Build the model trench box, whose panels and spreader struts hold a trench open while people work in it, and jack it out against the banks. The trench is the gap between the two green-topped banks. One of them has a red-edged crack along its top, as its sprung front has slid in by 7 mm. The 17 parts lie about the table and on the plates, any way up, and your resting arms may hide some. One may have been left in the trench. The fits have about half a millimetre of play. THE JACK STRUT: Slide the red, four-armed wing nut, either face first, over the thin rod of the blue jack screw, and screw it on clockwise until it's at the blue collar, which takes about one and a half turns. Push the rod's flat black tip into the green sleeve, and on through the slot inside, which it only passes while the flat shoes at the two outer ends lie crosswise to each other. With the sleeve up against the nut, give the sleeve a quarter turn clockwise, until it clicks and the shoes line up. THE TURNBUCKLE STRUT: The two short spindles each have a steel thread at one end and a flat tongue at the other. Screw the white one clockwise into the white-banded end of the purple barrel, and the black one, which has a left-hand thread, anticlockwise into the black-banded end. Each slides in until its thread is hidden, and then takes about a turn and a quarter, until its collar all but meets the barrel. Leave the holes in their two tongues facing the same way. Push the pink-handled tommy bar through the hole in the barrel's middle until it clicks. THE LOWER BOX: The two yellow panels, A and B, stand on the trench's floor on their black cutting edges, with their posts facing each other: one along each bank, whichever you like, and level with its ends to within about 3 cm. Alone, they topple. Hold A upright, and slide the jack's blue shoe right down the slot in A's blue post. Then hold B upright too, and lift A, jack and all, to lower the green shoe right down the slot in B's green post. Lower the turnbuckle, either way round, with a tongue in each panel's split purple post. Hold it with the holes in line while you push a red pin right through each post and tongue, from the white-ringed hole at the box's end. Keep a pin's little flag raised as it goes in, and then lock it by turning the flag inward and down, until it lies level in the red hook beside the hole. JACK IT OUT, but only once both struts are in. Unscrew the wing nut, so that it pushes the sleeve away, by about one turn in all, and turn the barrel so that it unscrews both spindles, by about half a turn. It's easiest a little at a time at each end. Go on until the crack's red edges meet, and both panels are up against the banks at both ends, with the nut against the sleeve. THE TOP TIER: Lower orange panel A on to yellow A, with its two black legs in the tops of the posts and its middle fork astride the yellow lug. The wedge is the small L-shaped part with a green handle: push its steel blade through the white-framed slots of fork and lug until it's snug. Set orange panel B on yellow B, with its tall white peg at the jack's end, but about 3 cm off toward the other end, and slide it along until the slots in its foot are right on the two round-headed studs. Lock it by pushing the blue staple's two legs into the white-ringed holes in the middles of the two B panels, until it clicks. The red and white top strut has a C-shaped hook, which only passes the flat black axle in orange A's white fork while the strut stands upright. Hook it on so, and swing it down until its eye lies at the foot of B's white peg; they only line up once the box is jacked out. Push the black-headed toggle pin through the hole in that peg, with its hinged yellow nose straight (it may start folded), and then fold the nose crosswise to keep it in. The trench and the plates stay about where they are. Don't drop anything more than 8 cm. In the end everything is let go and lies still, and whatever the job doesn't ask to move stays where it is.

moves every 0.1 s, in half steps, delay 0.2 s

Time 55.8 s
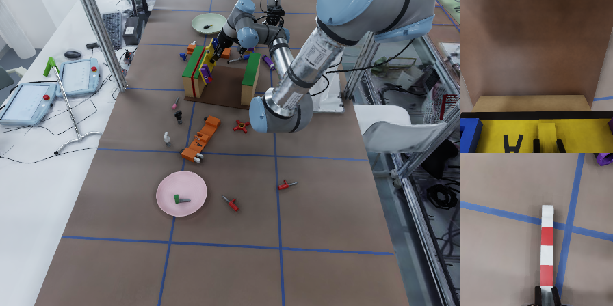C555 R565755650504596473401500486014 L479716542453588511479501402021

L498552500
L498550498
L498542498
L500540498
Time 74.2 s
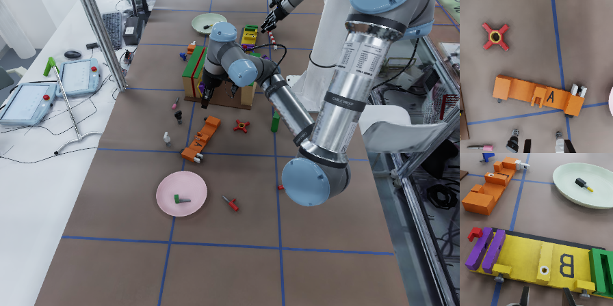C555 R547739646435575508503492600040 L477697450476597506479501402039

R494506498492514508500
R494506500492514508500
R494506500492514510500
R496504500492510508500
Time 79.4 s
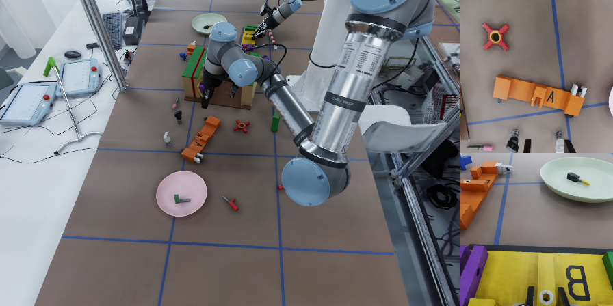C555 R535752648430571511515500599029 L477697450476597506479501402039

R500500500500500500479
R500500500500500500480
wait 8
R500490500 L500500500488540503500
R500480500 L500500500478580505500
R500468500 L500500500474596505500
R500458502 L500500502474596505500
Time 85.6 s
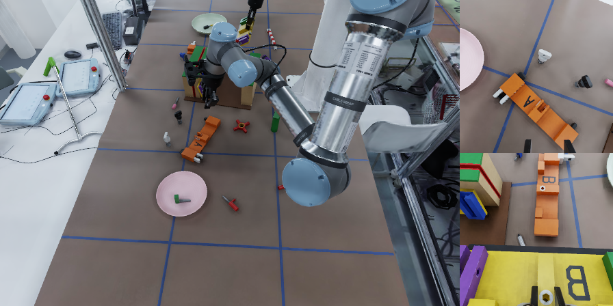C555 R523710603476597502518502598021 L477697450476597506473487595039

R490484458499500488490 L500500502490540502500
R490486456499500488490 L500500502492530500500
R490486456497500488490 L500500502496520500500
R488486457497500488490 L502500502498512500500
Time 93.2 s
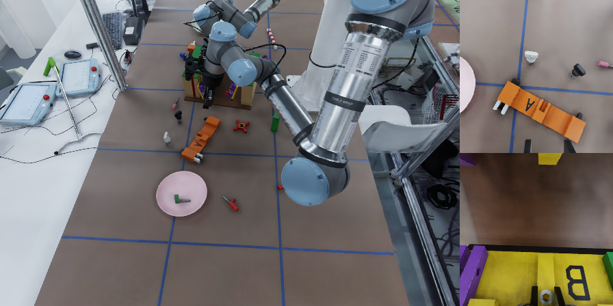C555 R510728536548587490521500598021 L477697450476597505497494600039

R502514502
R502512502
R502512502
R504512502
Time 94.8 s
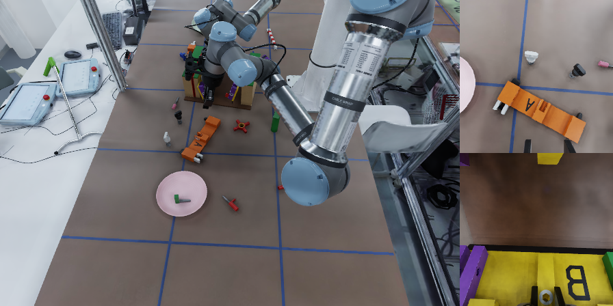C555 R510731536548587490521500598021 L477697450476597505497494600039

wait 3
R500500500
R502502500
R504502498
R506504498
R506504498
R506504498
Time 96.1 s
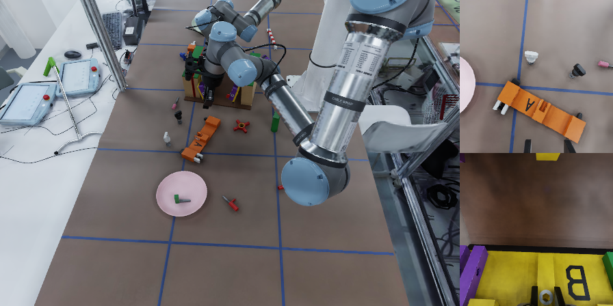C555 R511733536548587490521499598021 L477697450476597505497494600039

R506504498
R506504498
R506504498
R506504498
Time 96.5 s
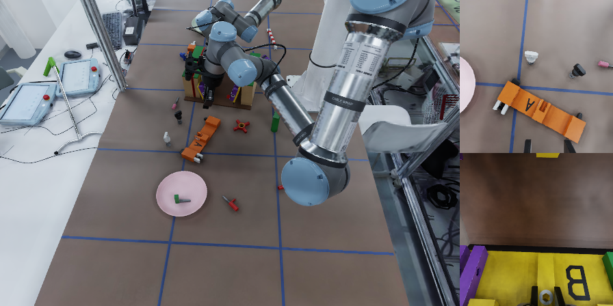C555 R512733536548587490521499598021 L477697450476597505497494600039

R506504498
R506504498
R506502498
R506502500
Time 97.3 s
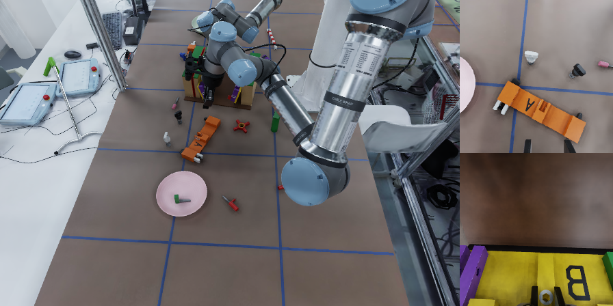C555 R513734535548587490521499598021 L477697450476597505497494600039

R500504498
R500504500
R500506500
R500506500
R500506500
R500506500
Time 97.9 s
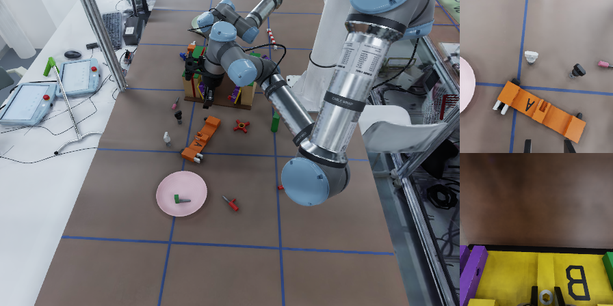C555 R513735535548587490521500598021 L477697450476597505497494600039

R500506500
R500506500
R500504500
hold
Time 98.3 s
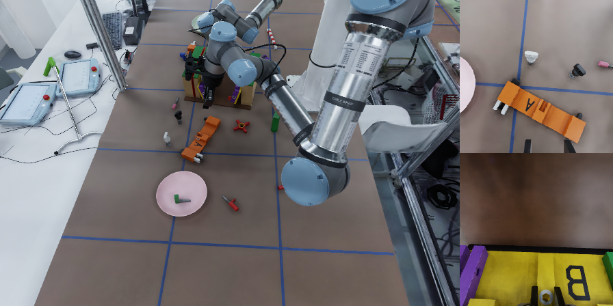C555 R513735535548587490521500598021 L477697450476597505497494600039

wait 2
R500500500
hold
R500498500
R500496502
R500494502
R498492502
R498492502
R498494500
R498494500
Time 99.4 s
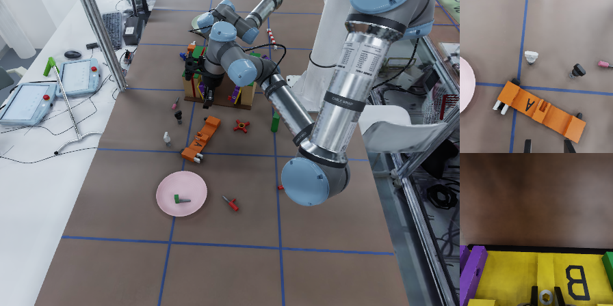C555 R513736535548587491521499598021 L477697450476597505497494600039

R498494500
R498496500
R498496500498500500520
R498498500500500500520
R498498500500500500520
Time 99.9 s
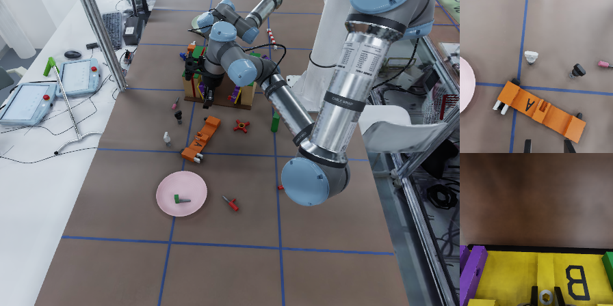C555 R513735536548587491521499598021 L477697450476597505497494600039

R498500500500500500520
R500500500500500500516
hold
hold
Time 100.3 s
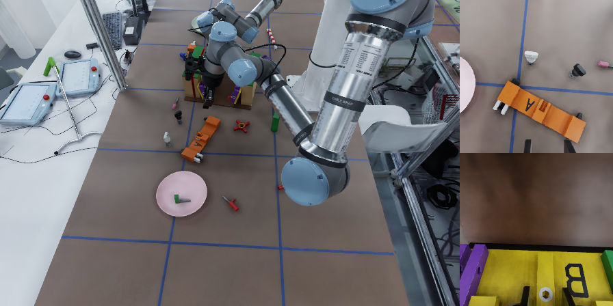C555 R513735536548587490521500598040 L477697450476597505497494600039

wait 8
R494490500
R488480503
R484472503
R478462503 L502502508500500500492
R476458503 L505504518500498500492
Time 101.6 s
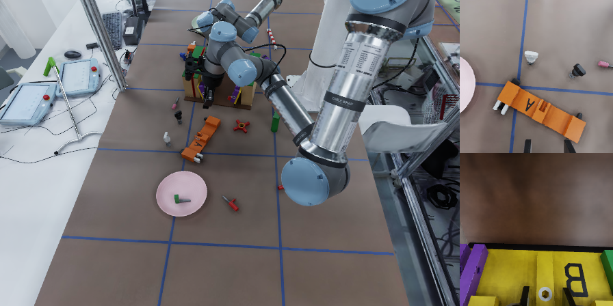C555 R513734536548587490521499598040 L477697450476597505497494600039

R474456503 L507506528500498500492
R474454503 L510508534
R474454505 L510510536500498498500
R474452505 L508510538
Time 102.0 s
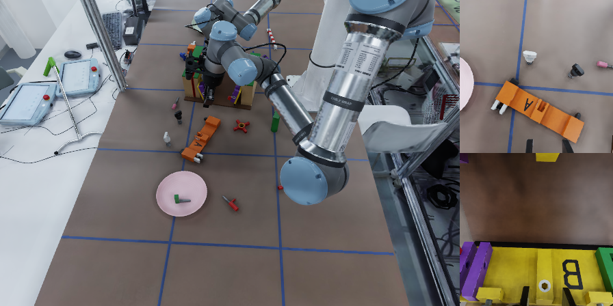C555 R511730536548587490521499598040 L477697451476597505497494600035

R476458505 L507510532
R480464509 L508510536500496498500
R487468513 L510508538
R489470515500500502500 L510508542
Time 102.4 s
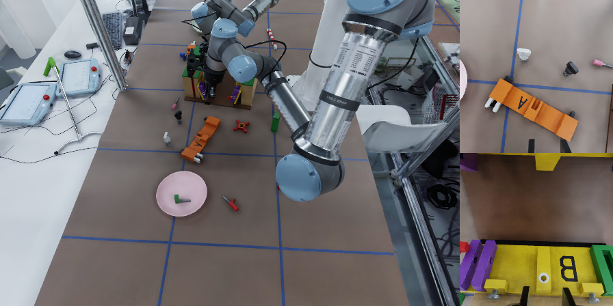C555 R508725537548587490521499598040 L478698456476597505496494600031

R491472518 L510508546
R493474520 L510510548498498498500
R493476524500500504500 L510510548
R493476526 L512510547498496498500
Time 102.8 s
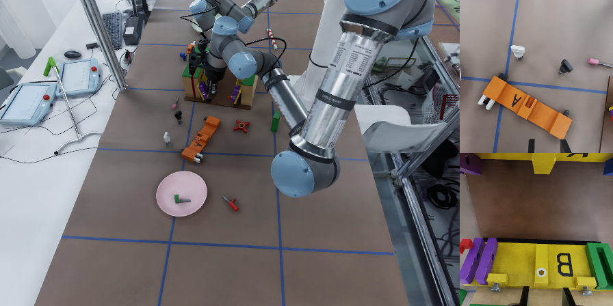C555 R507722538548587490520500598040 L479699460476597505495493600031

R493478524 L512510545
R493476530 L512508545
R494476534502500504500 L512508545
R494476538 L510508548
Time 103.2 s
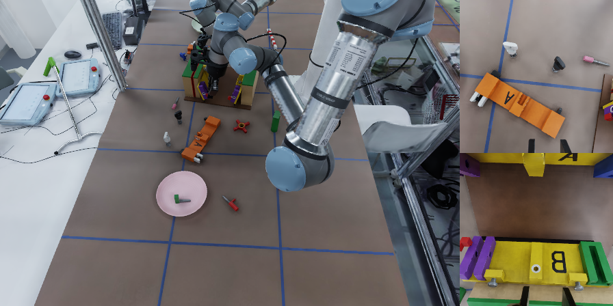C555 R506718540547588490520500598040 L480700467477597504493494600031

R496474542 L510508548500498498500
R496474544502500504500 L510508550
R496474546 L512508549
R496474546500502504500 L512508549500498498500
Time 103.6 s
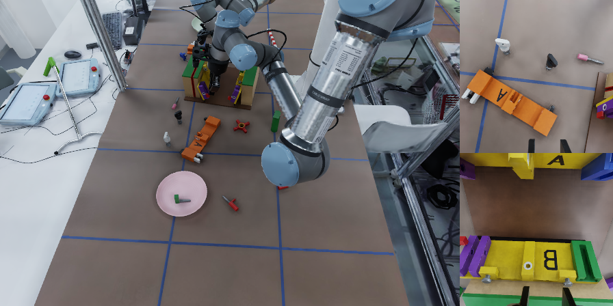C555 R506716544546589491520500598040 L482700472477597504493494600031

R496476544 L512508547
R496478546500502504500 L512508545498498498500
R496480546 L512508545
R498480548 L512508547
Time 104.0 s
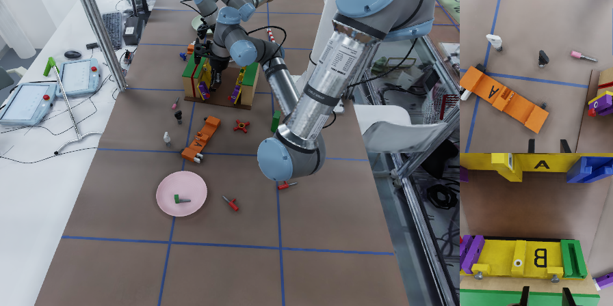C555 R505712549544589491520500598040 L483701478478597504492494600031

R498482548502500504500 L512508547498498498500
R498482550 L510508550
R498482550 L510508550
R498482550 L510508550500496498500
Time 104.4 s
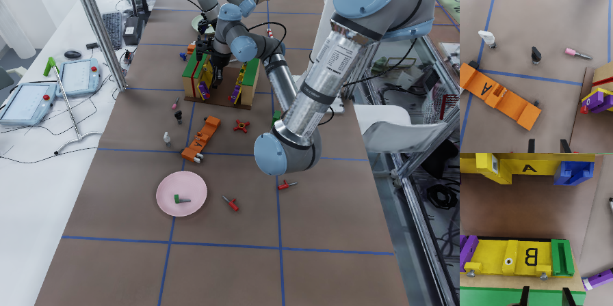C555 R505710554543590491521500598040 L484702483478598503491495599031

R498484548500500504500 L512508545
R498484548 L512508545
R498486548 L512508545
R500486550 L512508547
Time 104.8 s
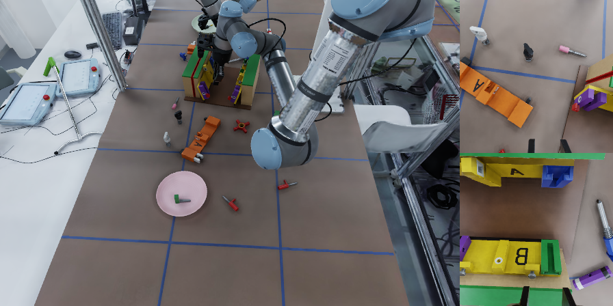C555 R505708560542590491520500598040 L485702489479598503490495599031

R500486550502500504500 L512508547
R500488552 L512510549498498498500
R500488552 L512510549
R500488552 L512510549
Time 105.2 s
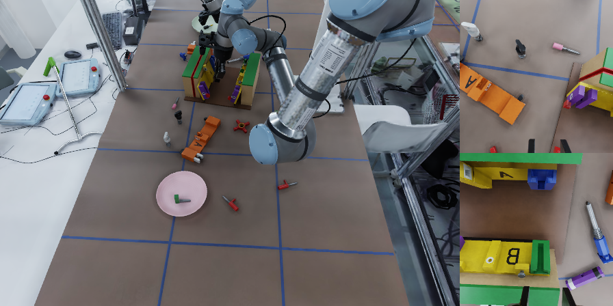C555 R505707566541591492520500598040 L486703495479598503489495599031

R500488550500500504500 L512508547
R500488550 L512508547
R500488550 L510508548500498500500
R500490550 L510508548
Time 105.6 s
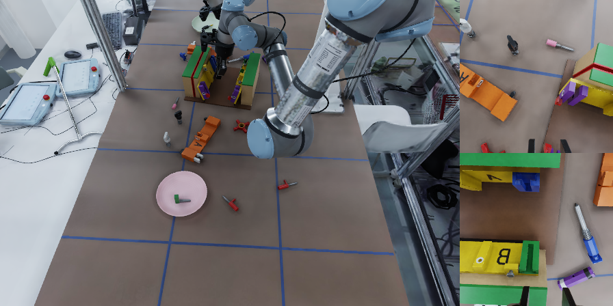C555 R506705571540591492520500598040 L488704501479598502489496599031

R500490552500502502500 L512508547
R502490552502502502500 L512508547500498498500
R502490552 L512510547
R502490552502500504500 L512510549
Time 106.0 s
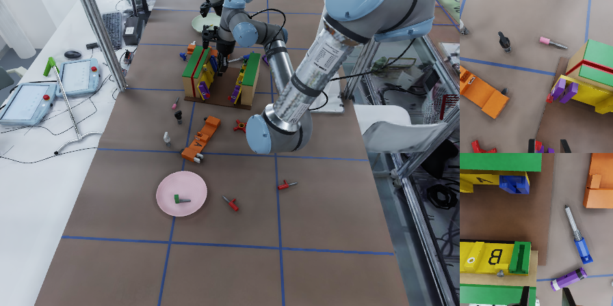C555 R506704576539592492520500598040 L489705506479598502488495599031

R502492550 L512510547498498498500
R502492550 L512510547
R502492550 L512510547
R502492550 L512510547
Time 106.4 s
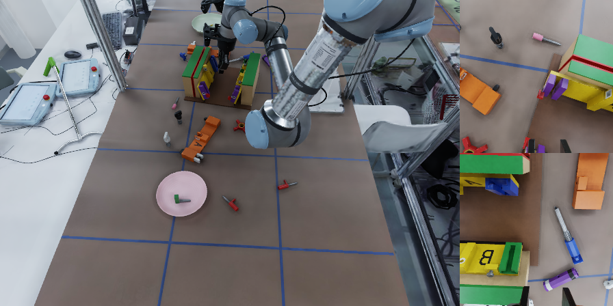C555 R506703582538592492520500598040 L490706511480598502488495599031

R502492552500500504500 L512510547500498500500
R502492552 L512510547
R502492552 L512510547
R502492552 L510508550500498498500
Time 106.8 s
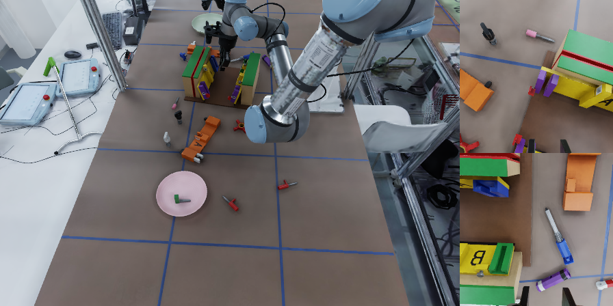C555 R507702588537593493520500598040 L491707517480598501487496599031

R502492548 L510508548
R502494550500502504500 L510508548
R502494550 L512510547
R502494550 L512510547498498500500
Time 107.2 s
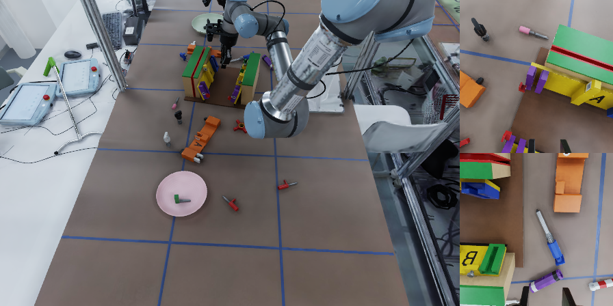C555 R507701594536593493520500598040 L492708523480598501486496599031

R502494550 L512510549
R502494552502500504500 L512510549500498500500
R502494552 L512512549
R502494552 L512512549500498498500
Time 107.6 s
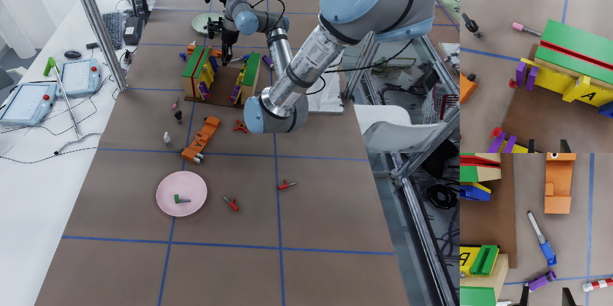C555 R508701600534594493521500598040 L494709529481598501485496599031

R502494550 L512510547
R504494550 L512510547
R504494550500500504500 L512510547
R504494550 L512512547500498498500
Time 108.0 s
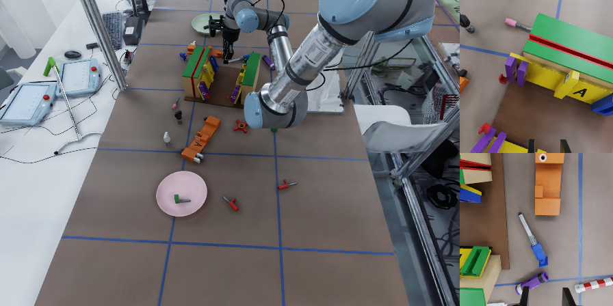C555 R508700606533594493520500598040 L495710535481598501485496599031

R504494552 L512512549
R502494552 L512512549
R502494552500500504500 L512512549500498500500
R502494552 L512512549
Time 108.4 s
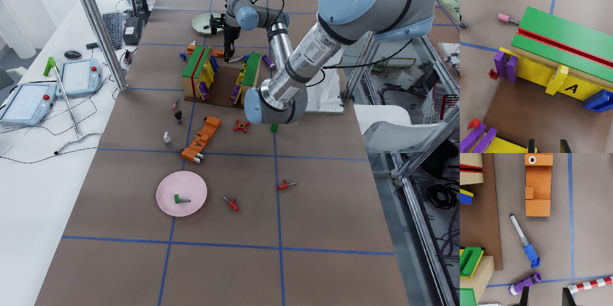C555 R509700612532594493520500598040 L496711540482598500484497599031

R502496548 L510512548498498500500
R502496550502500504500 L510514548
R504494550 L510514548
R504494550 L512514547500498498500
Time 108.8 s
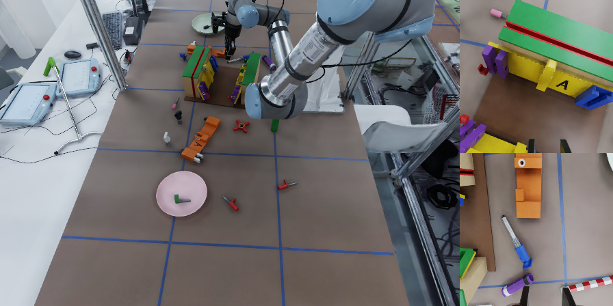C555 R509699617531595494520500598040 L497713546482598500483497599031

R504494550500500504500 L512514549
R504494550 L512514549
R502494552500500504500 L512514549
R502494552 L512514549500498500500
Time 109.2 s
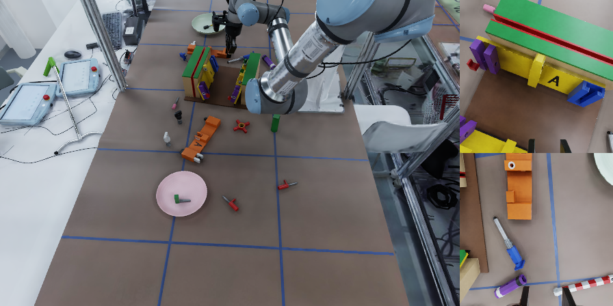C555 R510698623530595494520500598040 L498714551482598499482497598031

R502494550500500504500 L512514547
R502494546500500504500 L512516545
R502494540500500504500 L512516545498498498500
R502494538502500504500 L512516547
